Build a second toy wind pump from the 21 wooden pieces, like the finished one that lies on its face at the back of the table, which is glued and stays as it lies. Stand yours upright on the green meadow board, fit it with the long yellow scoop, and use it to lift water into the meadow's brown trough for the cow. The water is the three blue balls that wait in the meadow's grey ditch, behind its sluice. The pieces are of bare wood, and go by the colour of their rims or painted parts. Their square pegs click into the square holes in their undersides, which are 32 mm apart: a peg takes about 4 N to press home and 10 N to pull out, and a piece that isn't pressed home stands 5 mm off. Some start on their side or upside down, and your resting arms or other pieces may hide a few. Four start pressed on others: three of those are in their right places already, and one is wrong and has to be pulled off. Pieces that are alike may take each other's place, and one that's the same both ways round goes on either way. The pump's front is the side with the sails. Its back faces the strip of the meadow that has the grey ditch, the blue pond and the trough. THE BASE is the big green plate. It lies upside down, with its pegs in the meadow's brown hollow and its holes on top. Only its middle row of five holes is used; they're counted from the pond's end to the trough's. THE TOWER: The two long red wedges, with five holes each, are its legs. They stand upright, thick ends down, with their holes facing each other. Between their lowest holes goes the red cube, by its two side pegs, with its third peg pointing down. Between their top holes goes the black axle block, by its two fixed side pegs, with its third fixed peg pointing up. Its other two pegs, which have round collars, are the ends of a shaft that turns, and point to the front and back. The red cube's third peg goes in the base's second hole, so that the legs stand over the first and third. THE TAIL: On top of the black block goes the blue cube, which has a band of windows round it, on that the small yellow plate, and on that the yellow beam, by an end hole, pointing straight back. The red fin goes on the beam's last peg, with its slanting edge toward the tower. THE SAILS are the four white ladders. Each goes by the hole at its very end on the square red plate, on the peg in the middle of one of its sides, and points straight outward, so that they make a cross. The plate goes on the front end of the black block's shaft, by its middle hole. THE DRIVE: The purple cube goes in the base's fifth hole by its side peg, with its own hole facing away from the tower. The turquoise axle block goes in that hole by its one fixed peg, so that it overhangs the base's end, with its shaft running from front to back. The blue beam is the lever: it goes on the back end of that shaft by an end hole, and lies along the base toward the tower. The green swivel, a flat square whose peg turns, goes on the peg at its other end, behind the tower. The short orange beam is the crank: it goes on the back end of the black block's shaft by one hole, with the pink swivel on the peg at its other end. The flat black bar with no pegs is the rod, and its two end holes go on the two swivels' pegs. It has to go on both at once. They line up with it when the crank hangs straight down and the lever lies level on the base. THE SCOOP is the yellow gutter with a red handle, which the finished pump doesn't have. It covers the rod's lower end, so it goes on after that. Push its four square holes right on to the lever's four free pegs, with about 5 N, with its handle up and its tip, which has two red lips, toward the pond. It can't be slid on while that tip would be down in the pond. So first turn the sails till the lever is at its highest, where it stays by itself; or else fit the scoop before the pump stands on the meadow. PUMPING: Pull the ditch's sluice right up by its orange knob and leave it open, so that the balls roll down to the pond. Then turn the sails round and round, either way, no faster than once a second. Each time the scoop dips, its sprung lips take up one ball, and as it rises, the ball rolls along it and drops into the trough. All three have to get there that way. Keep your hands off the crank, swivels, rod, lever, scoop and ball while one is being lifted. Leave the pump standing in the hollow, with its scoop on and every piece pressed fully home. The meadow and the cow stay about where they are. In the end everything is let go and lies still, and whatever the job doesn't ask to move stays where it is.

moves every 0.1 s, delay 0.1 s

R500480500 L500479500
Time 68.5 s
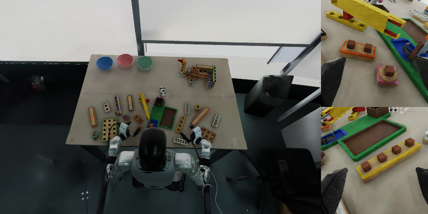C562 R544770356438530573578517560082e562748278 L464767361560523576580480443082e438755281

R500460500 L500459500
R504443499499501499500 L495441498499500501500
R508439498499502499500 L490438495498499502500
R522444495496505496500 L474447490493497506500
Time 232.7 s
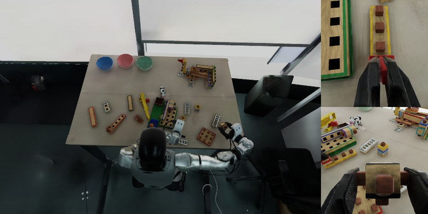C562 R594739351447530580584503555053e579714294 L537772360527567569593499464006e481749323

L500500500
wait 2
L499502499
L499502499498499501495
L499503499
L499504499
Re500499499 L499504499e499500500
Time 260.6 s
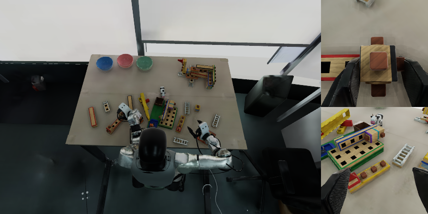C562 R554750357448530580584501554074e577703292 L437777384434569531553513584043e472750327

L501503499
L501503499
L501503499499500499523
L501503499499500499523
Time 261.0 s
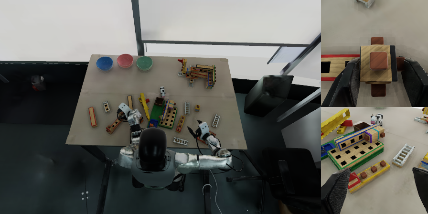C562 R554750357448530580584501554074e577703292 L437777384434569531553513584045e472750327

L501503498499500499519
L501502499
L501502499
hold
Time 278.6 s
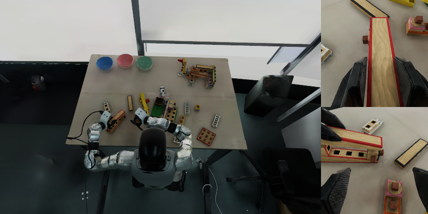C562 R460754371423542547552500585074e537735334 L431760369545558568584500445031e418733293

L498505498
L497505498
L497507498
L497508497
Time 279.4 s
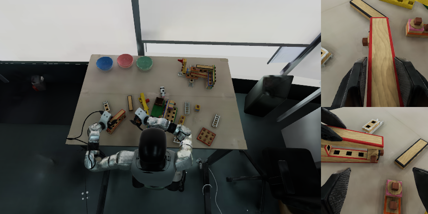C562 R460754371423542547552500585074e537735334 L431760369546556569583500445031e418733293

hold
L499499500
L500497500
L498498500499499500490
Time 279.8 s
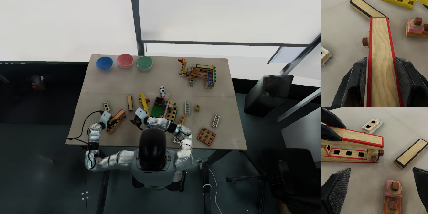C562 R460754371423542547552500585074e537735334 L431760369545557569583500445031e418733293

L495499500498498500490
L495500500
L496501500
L498500500
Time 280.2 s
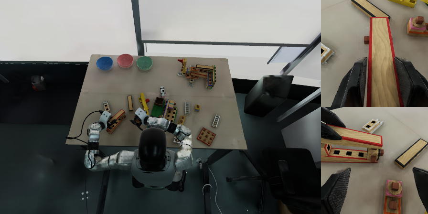C562 R460754371423542547552500585074e537735334 L430759369544558568584500446031e418733293

hold
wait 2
L499500499
L499501499
L499502499
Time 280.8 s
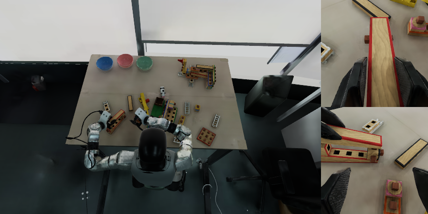C562 R460754371423542547552500585074e537735334 L430760369544558568584499446031e418733293

L500502499
L500503499
L499503499
L499503499
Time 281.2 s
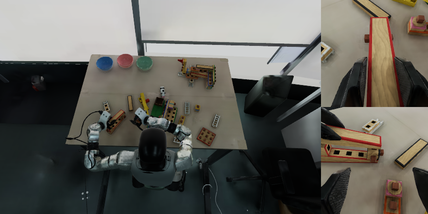C562 R460754371423542547552500585074e537735334 L430760369544558569584499446031e418733293

L499504499
L500504498
L500505498
L499506497
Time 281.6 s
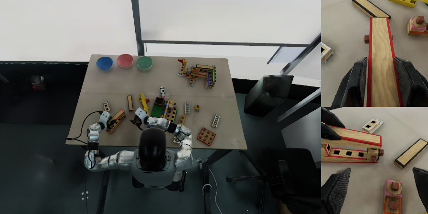C562 R460754371423542547552500585074e537735334 L430760369545557569584499446031e418733293

L499507497
L499508497
L499506498
L500504499
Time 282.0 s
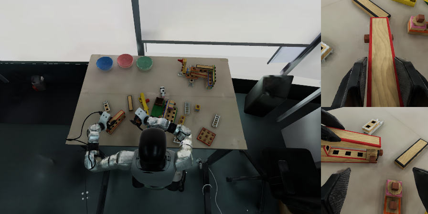C562 R460754371423542547552500585074e537735334 L430761369545557569584499446031e418733293

L500504499
L500503499
L500503499
L500502499
L500502499
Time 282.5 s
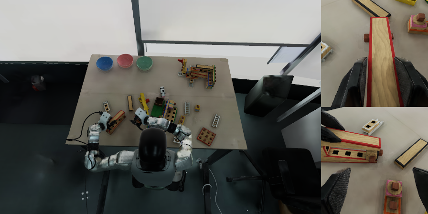C562 R460754371423542547552500585074e537735334 L430761368545557569584499446031e419734293

L500502499
L500502499
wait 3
L499502499498499500490
L498504499
L498505498
L498506498498499500490
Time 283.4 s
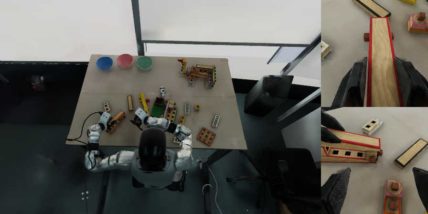C562 R460754371423542547552500585074e537735334 L430762368544558569584499446031e419734293

L497509497497499500490
L496513496496499500490
L496515495495498500490
L496517493494498500490
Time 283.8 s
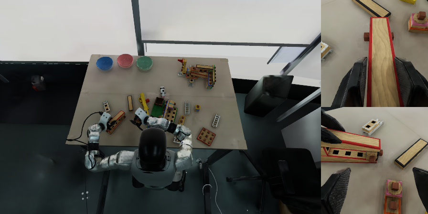C562 R460754371423542547552500585074e537735334 L430762369545558568584499446031e419734293

L496515493494498500490
L495517492493497501490
L495520491492496501490
L493523490491496501490
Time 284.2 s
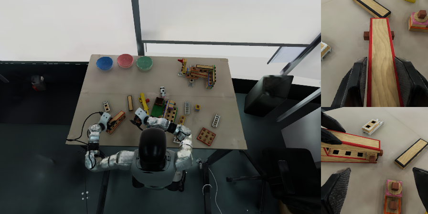C562 R460754371423542547552500585074e537735334 L430763369545558568584500445031e419734293

L493526488490496501490
L500500500500500500490
hold
L500502499
L498504498
L498504498498499500514
L498505498498499500512
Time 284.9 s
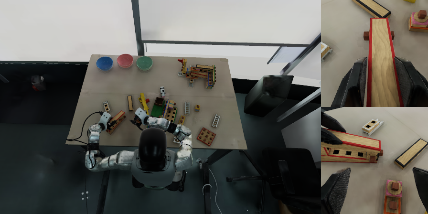C562 R460754371423542547552500585074e537735334 L430763369545558568584500445032e419734293

L499504498498499500510
L500496502
L500495503
L500495502
L498483498
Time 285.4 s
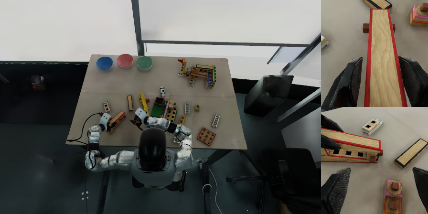C562 R460754371423542547552500585074e537735334 L429765368544560567584498446042e418733293

L495471493
L497471493494501504500
L499476497488501507500
L502486499483500509500
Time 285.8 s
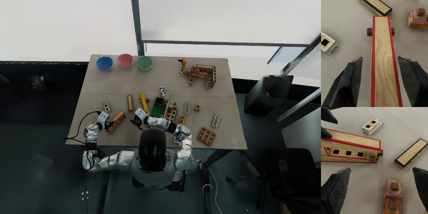C562 R460754371423542547552500585074e537735334 L427755367540566563584502445042e417726294

L503495499480499509500
L503502498478498509500
L500507497476497509500
L498513495475496510511
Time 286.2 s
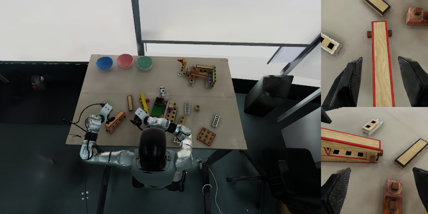C562 R460754371423542547552500585074e537735334 L430749370532580550582504443042e417716304

L496517492473496511511
L492520491472495514506
L491516493473495515500
L491512495475495515500
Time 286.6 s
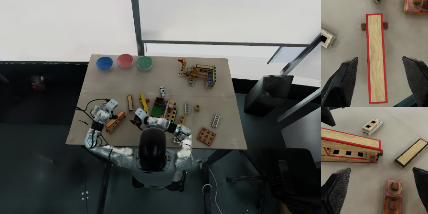C562 R460754371423542547552500585074e537735334 L433750370520594528582500442052e422712317

L490510496476496515500
L491510497477496515500
L492509498477497516500
L492511498484497512500
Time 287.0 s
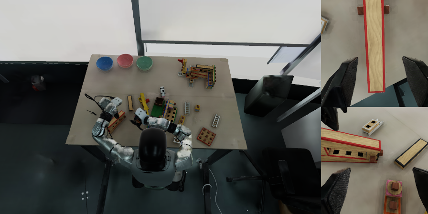C562 R460754371423542547552500585074e537735334 L433753370504600502582498443052e429709328

L490512498490497509500
L493512498494497505500
L497509501497499503500
L497507501498499503500e507496505
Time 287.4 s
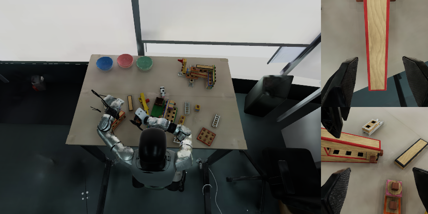C562 R460754371423542547552500585074e537735334 L431757369497600492583498445052e434709333

L498507502498499503500e507494505
L501507501497499502500
L498507500498499503500
L497502502
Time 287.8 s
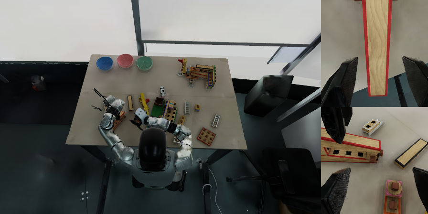C562 R460754371423542547552500585074e537735334 L431760369495599489583498445052e435709334

L498500502
L498498502
L498498502
L498498502
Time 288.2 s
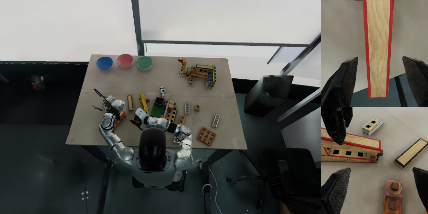C562 R460754371423542547552500585074e537735334 L431761369495599489583498445052e436709334

L498498502
L499498501
L500498501
hold
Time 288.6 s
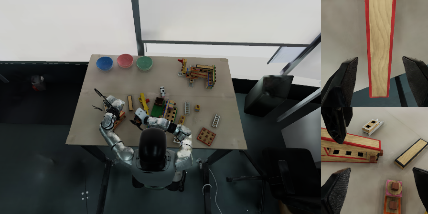C562 R460754371423542547552500585074e537735334 L431761370494599490584499445052e436709334

hold
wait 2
L500511500
L499522499499501501500
L501525499
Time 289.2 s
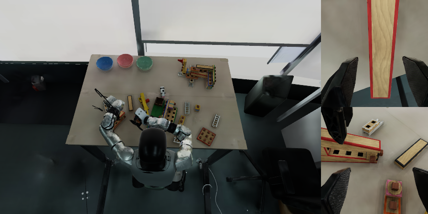C562 R460754371423542547552500585074e537735334 L430764369492599489583501445052e436711335

L500520501
L500514501
L500512500
L500507500
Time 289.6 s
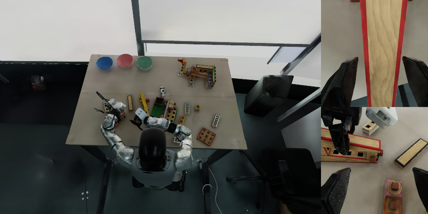C562 R460754371423542547552500585074e537735334 L430770369492599489583501444052e436714335

L500503500
L500501501500499499460
L500501500500499499460
L500500500500499499461
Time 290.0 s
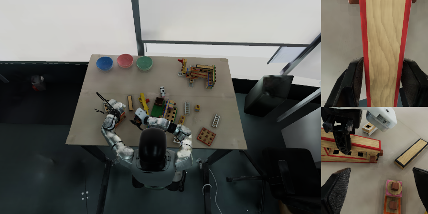C562 R460754371423542547552500585074e537735334 L430771369492599489583501445031e436715335

L500500499500500499469
L500500499500500500469
L500500500500500500469
L500495500
